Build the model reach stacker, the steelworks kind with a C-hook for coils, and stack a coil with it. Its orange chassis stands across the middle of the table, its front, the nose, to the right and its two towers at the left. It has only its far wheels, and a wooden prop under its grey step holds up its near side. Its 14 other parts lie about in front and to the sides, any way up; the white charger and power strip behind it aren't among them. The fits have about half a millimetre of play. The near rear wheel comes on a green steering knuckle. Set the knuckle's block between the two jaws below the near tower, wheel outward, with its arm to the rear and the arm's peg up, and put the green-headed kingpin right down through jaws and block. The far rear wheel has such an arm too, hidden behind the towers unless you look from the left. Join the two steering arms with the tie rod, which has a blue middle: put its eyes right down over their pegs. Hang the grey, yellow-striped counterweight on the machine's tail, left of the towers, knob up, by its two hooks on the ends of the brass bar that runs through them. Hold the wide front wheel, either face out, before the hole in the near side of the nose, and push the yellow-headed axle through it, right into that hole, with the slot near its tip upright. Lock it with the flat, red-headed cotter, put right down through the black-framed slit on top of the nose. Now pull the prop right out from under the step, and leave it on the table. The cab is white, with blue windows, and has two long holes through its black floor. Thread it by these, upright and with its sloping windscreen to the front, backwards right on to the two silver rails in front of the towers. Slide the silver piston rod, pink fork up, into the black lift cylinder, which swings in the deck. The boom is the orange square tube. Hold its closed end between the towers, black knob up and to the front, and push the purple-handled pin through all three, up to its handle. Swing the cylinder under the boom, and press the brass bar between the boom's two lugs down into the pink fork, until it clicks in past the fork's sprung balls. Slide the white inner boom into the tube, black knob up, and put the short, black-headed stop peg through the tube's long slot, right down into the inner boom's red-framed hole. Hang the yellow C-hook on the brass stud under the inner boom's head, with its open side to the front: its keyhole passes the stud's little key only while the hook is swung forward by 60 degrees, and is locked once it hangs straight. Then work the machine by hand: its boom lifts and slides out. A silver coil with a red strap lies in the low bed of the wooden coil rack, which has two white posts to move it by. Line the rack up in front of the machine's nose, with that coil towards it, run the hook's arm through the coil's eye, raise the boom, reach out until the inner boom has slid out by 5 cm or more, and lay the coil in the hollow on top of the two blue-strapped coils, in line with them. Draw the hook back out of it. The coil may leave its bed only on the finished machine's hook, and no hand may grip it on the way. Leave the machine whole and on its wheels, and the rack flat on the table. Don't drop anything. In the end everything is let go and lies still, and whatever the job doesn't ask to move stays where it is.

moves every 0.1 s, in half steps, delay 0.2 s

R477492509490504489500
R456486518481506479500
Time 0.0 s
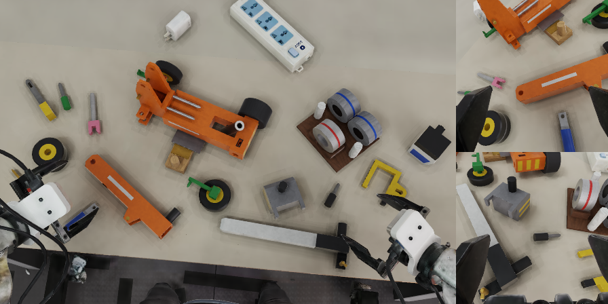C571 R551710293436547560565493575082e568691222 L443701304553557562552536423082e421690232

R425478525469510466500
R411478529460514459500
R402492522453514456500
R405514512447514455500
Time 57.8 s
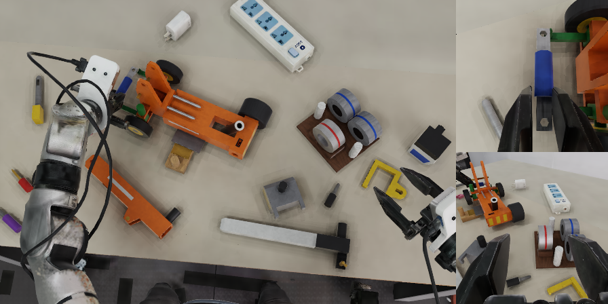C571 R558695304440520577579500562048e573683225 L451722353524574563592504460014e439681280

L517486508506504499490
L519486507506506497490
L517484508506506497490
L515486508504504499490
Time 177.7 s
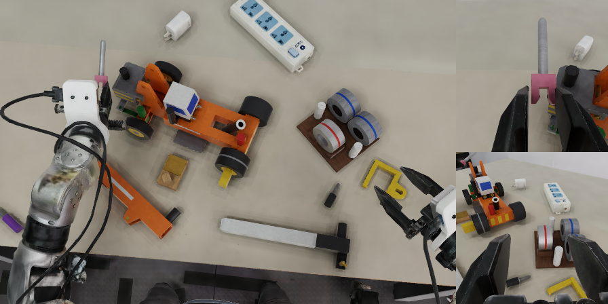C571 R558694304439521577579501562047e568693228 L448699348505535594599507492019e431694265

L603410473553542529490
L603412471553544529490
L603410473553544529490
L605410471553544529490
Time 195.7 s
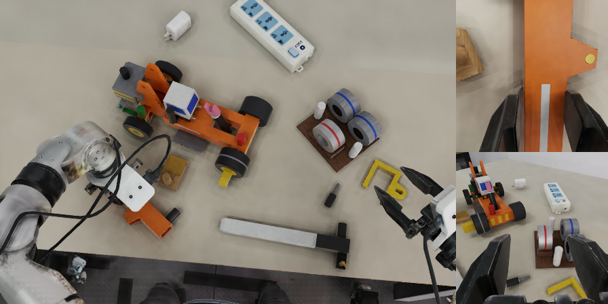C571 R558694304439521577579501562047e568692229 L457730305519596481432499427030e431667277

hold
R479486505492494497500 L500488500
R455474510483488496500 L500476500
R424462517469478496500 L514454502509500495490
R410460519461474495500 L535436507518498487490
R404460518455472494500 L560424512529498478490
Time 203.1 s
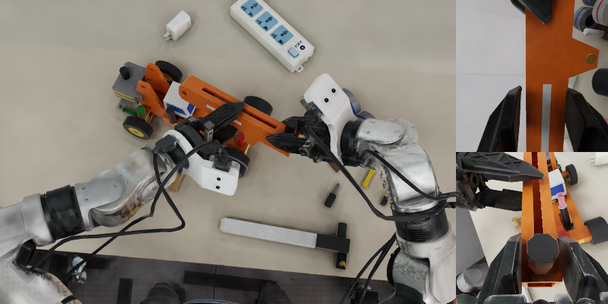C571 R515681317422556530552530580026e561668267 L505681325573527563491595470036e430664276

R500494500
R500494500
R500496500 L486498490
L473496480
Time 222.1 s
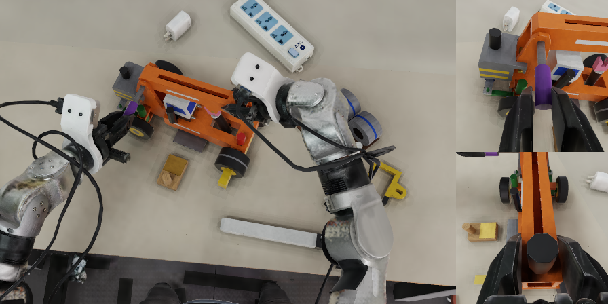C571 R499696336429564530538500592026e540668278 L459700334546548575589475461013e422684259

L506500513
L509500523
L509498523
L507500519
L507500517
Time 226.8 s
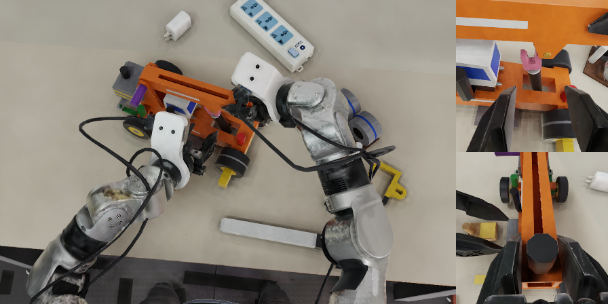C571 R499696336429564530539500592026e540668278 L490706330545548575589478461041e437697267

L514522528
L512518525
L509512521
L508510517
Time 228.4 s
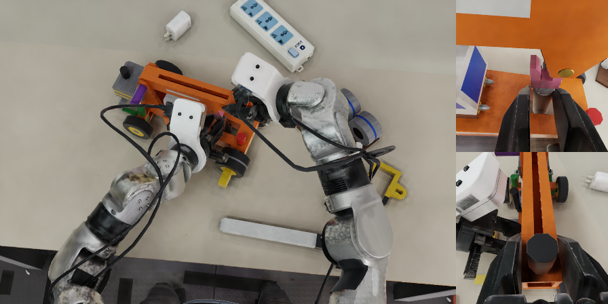C571 R499696336429564530539500592026e540668278 L495714339545549575589477461017e444698271

L500494502502500500490
L500494502
L502494502
L500494502
L500494502
L500494502
L500496502
L500496502
L500496502
L500496502
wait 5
R502506500501500506490 L500498500502500502490
R502514502502500512490 L500500500503500504490
R502514500504500514490
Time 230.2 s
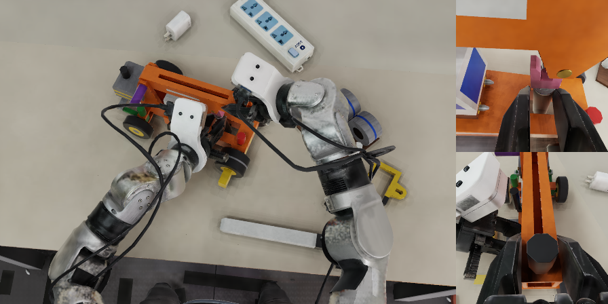C571 R499696336429564530539500592026e540668278 L496714339545549575589478461017e444698272

R502512502503500510490
R500510500503500508490
R502510500503500508490
R502512500503500510490 L498500500498500498490
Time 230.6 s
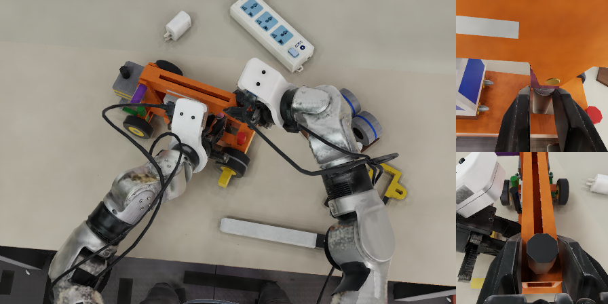C571 R500698336425558531538501592026e542672277 L496714339545549575589479460017e444698272

R500512500503500510490 L498500500497500494490
R500514500504500512490 L498502500495500493490
R500514500504500512490 L496500501495500491490
R498514498504500512490 L498500500497500492490
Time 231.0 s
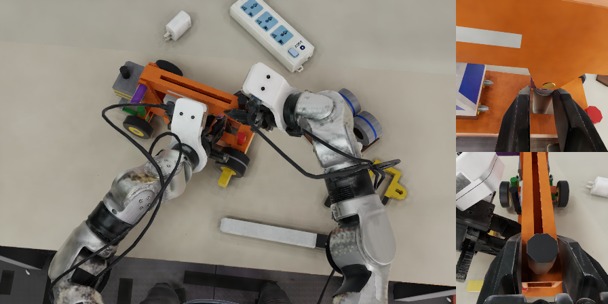C571 R500700336422554532538500593026e543674276 L496714339545549575589478460017e444698272

R498512498503500510490
R498508498501500508490
R498506498
R500508498
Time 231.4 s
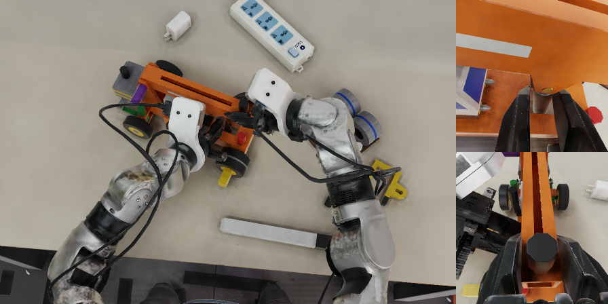C571 R500702336419549533538500593026e543677276 L495714339546548574589475461017e444698272

R498508498
R498506498
R500506498
R500506498
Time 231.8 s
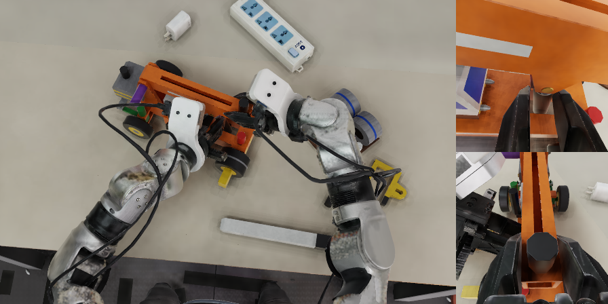C571 R500702336418547533538500593026e543677275 L495714339546548574589475461017e444698271

R498506498
R500506498
R500506498
R500506498
R500504498
R500504498
R500504498
R500504498
R500504498
R500504498
R500504498498500498514 L500500500500500500514
R500504498498500498512 L500500500500500500512
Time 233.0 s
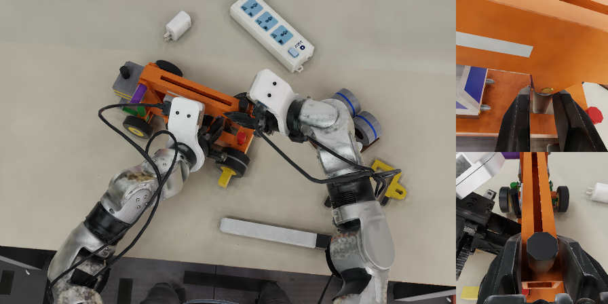C571 R500702336418547533538500593026e543678275 L495714339547548574589475461017e444698271

R500502500500500498508 L500502498498500500508
R503492504 L499522492493502505500
R503492504 L499520492495502505500
R503492504 L497516494
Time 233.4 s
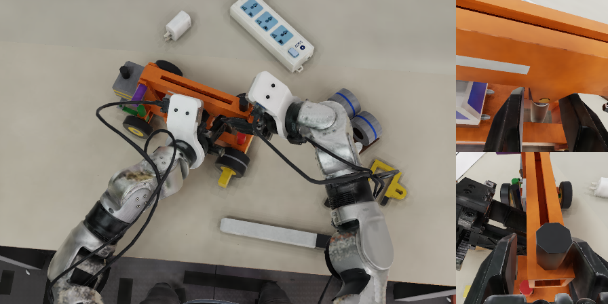C571 R499704335418548533538503592036e543678275 L495712340547545576588474461027e444698272

R510488499 L494508487
R518484495 L487500482
R521482493502498502500 L482486474
R519486489 L480476471504502499500
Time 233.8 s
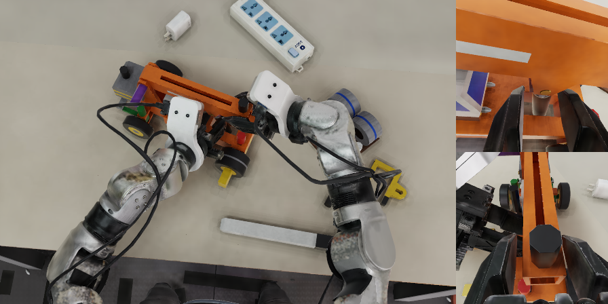C571 R501702335419548533538500592036e544678275 L495713339547547575588475461027e443698271

R521484489 L470464462508504501500
R520482487498500500500 L465454452512504502500
R520482485 L442448446525512503500
R522482485498500500500 L423448440535520503500
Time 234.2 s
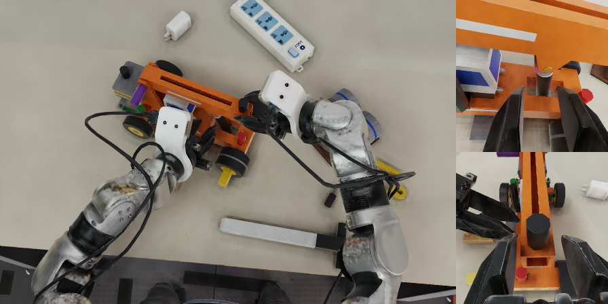C571 R505699334419548534538499592036e548677274 L490710333546547575589478459027e437697266

R539480476500502498500 L404448447539524503500
R554474470499502494500 L401440458540526500500
R574482451498500486500 L396438468536526499507
R586492437497498482500 L389434475534526499507
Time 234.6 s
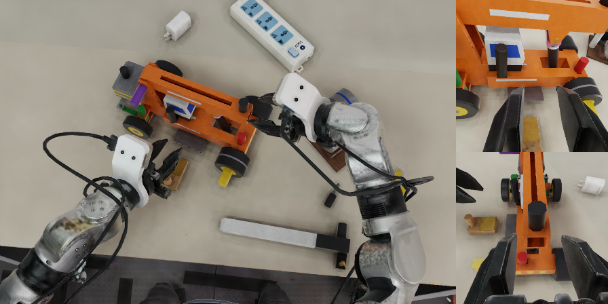C571 R511696331421551535539498592036e554676270 L475705322554538575583486447027e423692252

R588516423497496476500 L382442479531526502515
R583528415496494474500 L376448479527526504512
R566538408494488473500 L395458487521518505510
R561540402492486473500 L420474489515512504505
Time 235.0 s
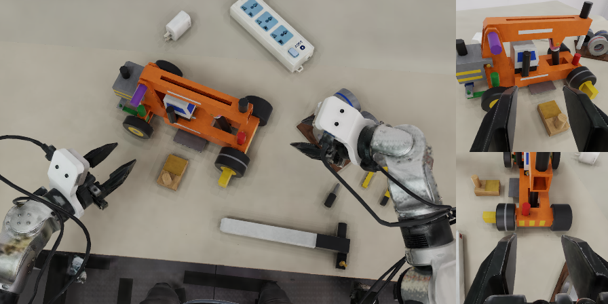C571 R528697320429562534539494592036e565673260 L457696316568524569572494431040e417684239

R551546402490484473500 L453486495508506503500e500502500
R550550400488484471500 L473494498
R537560404486482474500 L488498500
R539568408486482472500 L490502499
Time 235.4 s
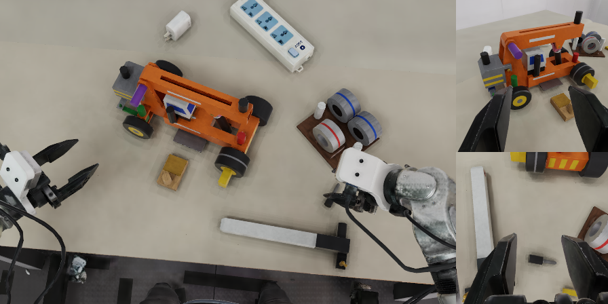C571 R540706302440576524530494595036e573671247 L446692314574519565566501425047e417683239

R529558431489486479500 L490502499
R523546450492490483500 L490502499
R515524476497496490500 L492502499
R513512490 L494502501
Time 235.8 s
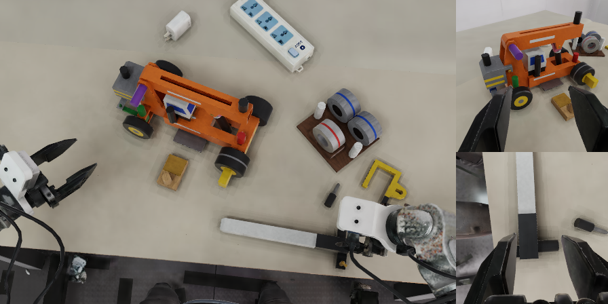C571 R545716287449585510518500598036e575668238 L445692314573519565566502425047e417683239

R510504499
R510504499
R510504499
R510504499
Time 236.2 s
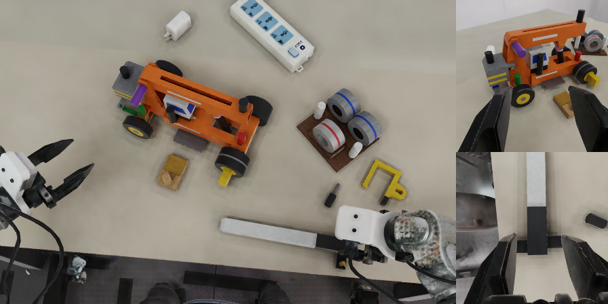C571 R545718285451587508516500599036e576668237 L444692314573520566567502426047e417683238

R508502501
R507500503
R504500501
hold
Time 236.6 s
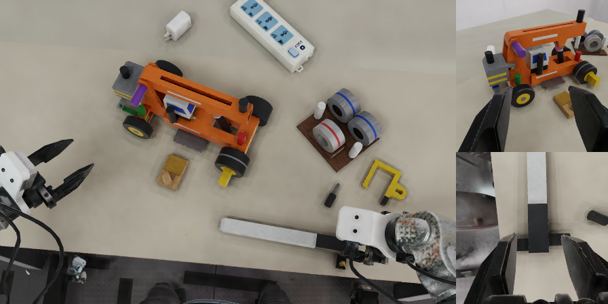C571 R546719285452587508517500599036e576668237 L444692314573520566567502426047e417683238

hold
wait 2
R490520501
R482538505
R482544503
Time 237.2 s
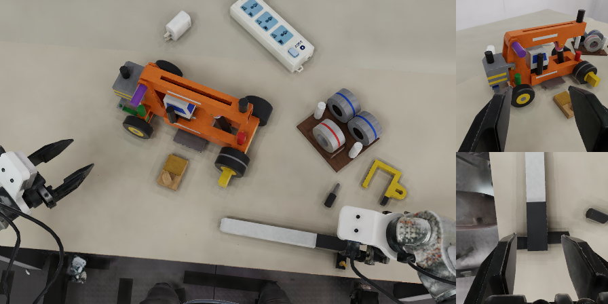C571 R547719285452587509518500598036e576668237 L444692314573520566567502426047e417683238

R486540500
R490532499
R488528500
R490524499
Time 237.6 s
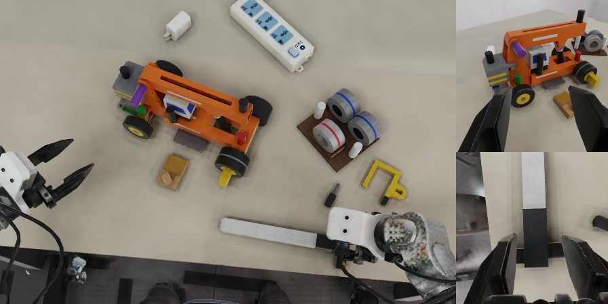C571 R544725286452587509518499598036e575672239 L444692314573520566567502426047e417683238

R490520499
R490518497
R490518497
R490518499
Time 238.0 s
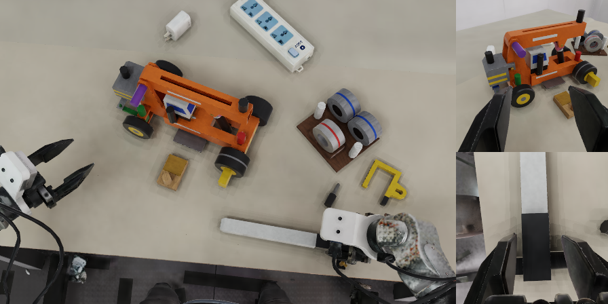C571 R542729286452587509518499598036e574675240 L444692314573520566567502426047e417683238

R492516499
R494510499
R495504497
R495502497500498502472
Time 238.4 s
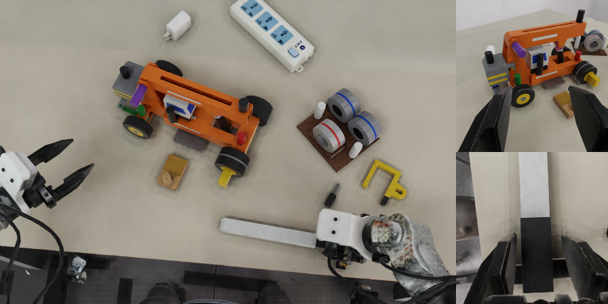C571 R541731286452587509518499598036e574676240 L444692314573520566567502426047e417683238

R493502497500498502472
R496502499500498502484
R496502499500500500486
R496502499500500500486
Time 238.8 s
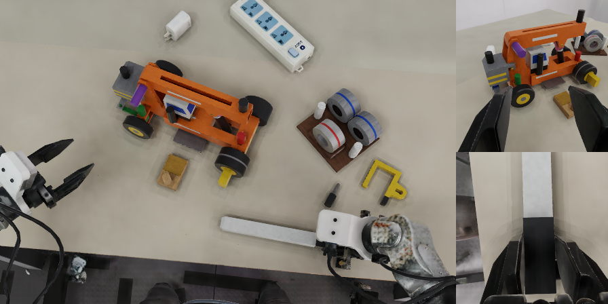C571 R541731286452587509518499598023e574677240 L444692314573520566567502426047e417683238

R496502499498500500486
hold
hold
hold
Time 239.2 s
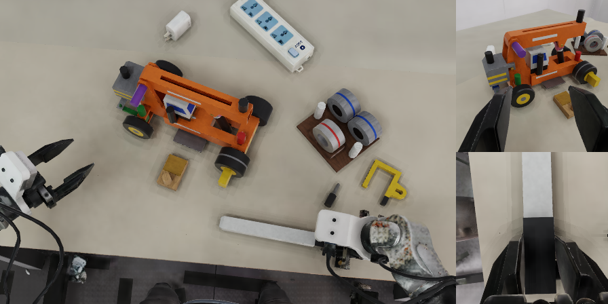C571 R541731286452587510518499598023e574677240 L444692314573520566567502426047e417683239

hold
R502488498 L524500515508510503500
R502474498 L547498532517522508500
R507454507517498504490 L576502548524534511500
R511434519533496507490 L591510554524538513500
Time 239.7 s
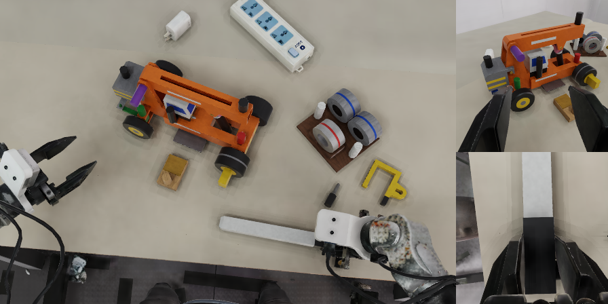C571 R541731286453588509518500598023e574676240 L447691316575518564564505423047e418684242

R519424532554492508490 L606514548516536510500
R518418540566490511490 L611520539504532512500
R521418546574490512490 L615514530493524509500
R525416549580492509490 L619508525487518506500
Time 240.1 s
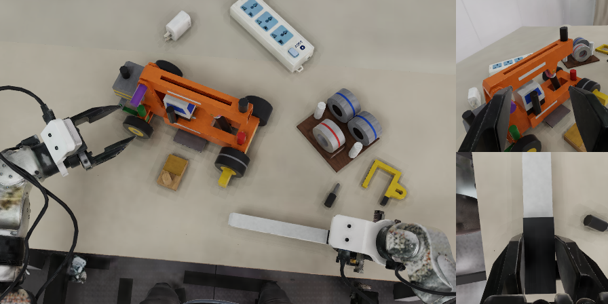C571 R545723287451584523517484597023e576670234 L463688326587512548545521413047e423688258

R522420553581496505490 L621506513472508504494
R524426553582498496490 L626500504464502503494
R518436554579504491490 L600498496466500503493
R518444552575510485490 L576496491472500500500
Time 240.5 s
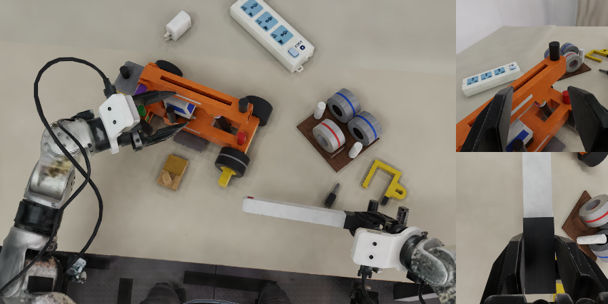C571 R550713294448566555517445582023e576665228 L484688331590519539537515408044e430688269

R512454553570518480490 L541500492484500500500
R510460553569522476490 L525496492492502499500
R509466551567526472490e497558490 L513494494
R509470549563528471490e491574495 L513492494
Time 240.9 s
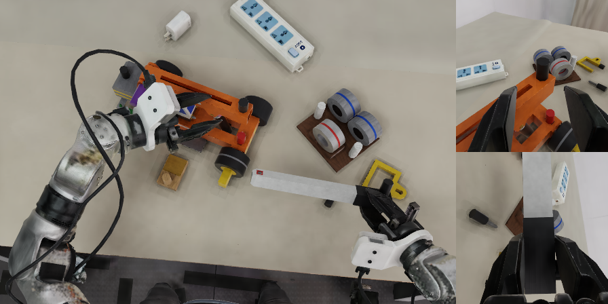C571 R554707302459541581516415551023e576667226 L494689331589526538538503408039e434687274

R508470545557526472490 L514490496
R508470541551524473490 L512490496
R499478533539518478490 L508494497
R492482527532514481490 L504496497
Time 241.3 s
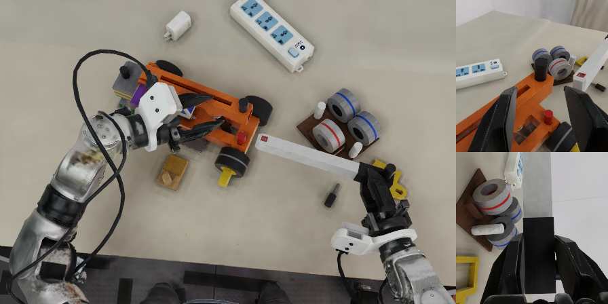C571 R555704311479515597509402517023e574679226 L495688331589526537538502407039e434687274

R486484518520508487490 L504498497
R488486512511504492490
R489486506507500495490
R490486503506496497490
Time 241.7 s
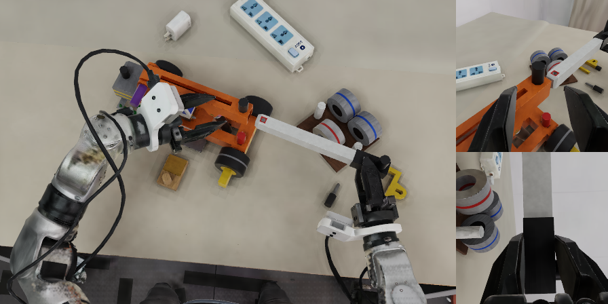C571 R553703315488502599502400503023e571687229 L496688330590525536537502407039e434687274

R492486501506496499490
R494486501506496499490
R496484503
R496486501
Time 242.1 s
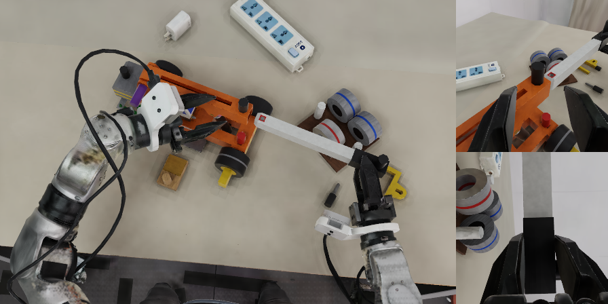C571 R553703315488502599501400502023e571688229 L496688330590525536537502407039e434687274

R496488503
R498490502
R500492500
R500496500
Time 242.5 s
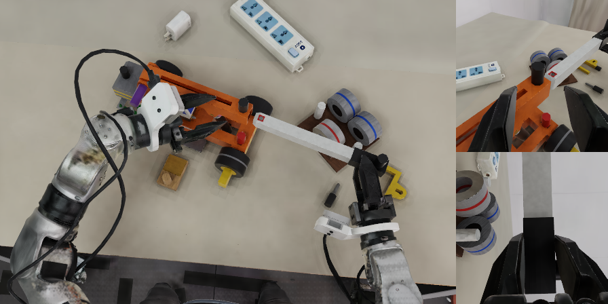C571 R553702315487500599500400500023e571687229 L496688330590525536537502407039e434687274

hold
hold
hold
L518508510
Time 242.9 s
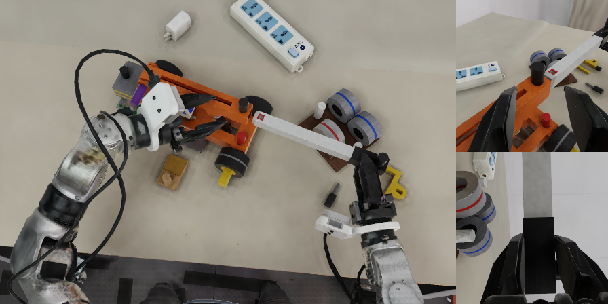C571 R552701315487499599500400499023e571687229 L496688330590525536537502407039e435687274

L533514516
L533518520
L523522519
L518518516
L516514514
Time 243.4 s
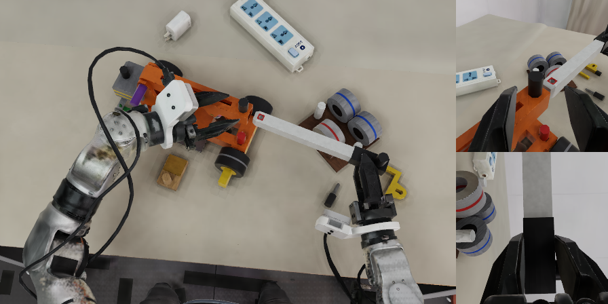C571 R552701315487499599500400499023e571687229 L502689332591524535536500407039e438688276

L514512512
L510510511502496502500
L509508509
L511504508
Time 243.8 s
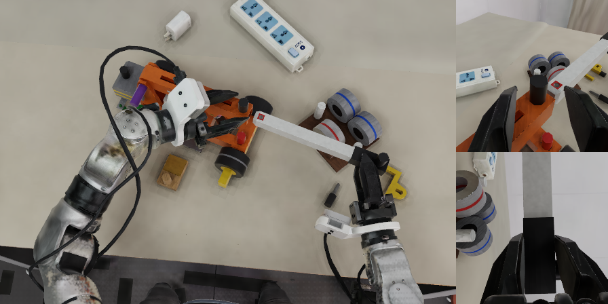C571 R553701315487499599500400499023e571687229 L505692333590524536537500407039e442689278

L513508508
L509506507
L503504506
hold
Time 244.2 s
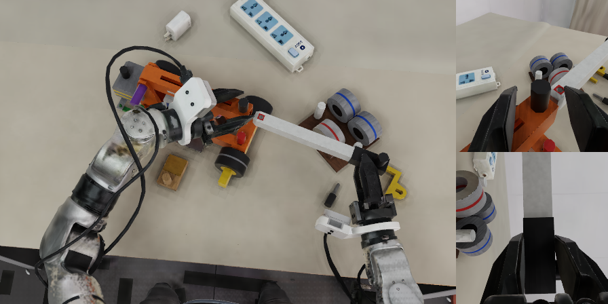C571 R553701315487499599500400499023e571687229 L507693334590524537538500407039e443689278

L500500502502500502461
L500500502502500502461
L500500502502500502475
L500500500500500502487
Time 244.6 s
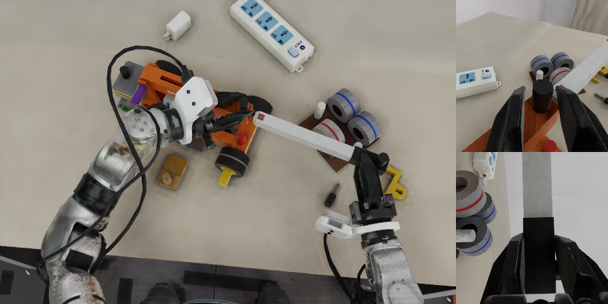C571 R553701315487499599500400499023e571687229 L507693335590524537538501408020e444689279

L500500500500502502487
L500500500500502500486
hold
hold
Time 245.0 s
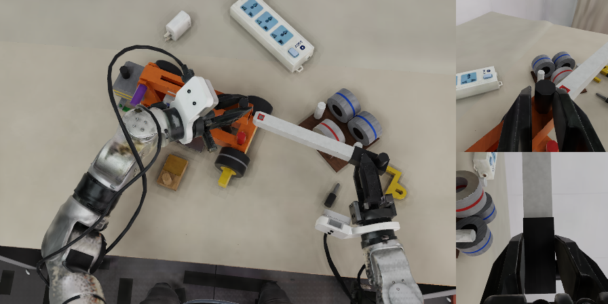C571 R552701315487499599500400499023e571687229 L507693335589525537538501408015e444689279

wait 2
R496500503
R494500503
R493500505498500500490
R493498507
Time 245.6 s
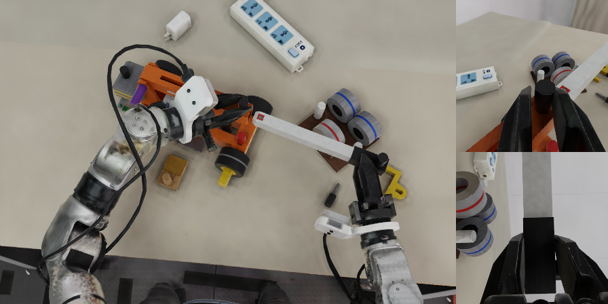C571 R552702315487500599501400500023e571688229 L507693335590525537538501407015e444689279

R489496508
R487496506
R487496506
R485494506
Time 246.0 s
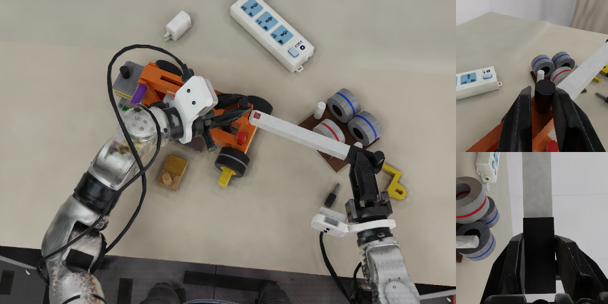C571 R551702316487501599501400501023e570688230 L507693335590525537538501407015e444689279

R487494506
R485496506
R488496504
R492498501
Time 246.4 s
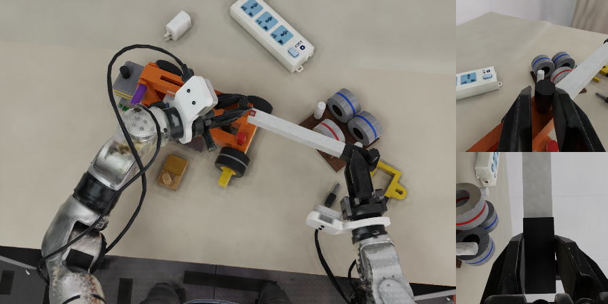C571 R549702317487500599501400501023e570690231 L507693335590525537538501407015e444689279

R496496501
R498496500
R496498501
hold
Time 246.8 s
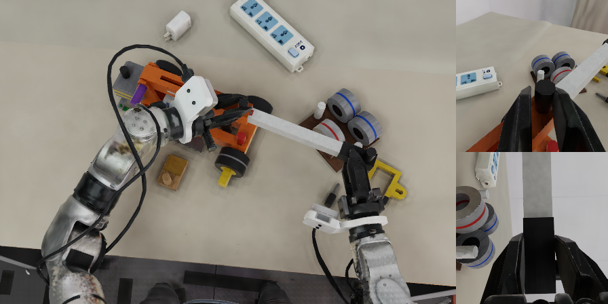C571 R548702318487500599501400501023e569690232 L507693335590525537538501407015e444689279

R479498509
R458498516
R447498522
R445498522
R445500522
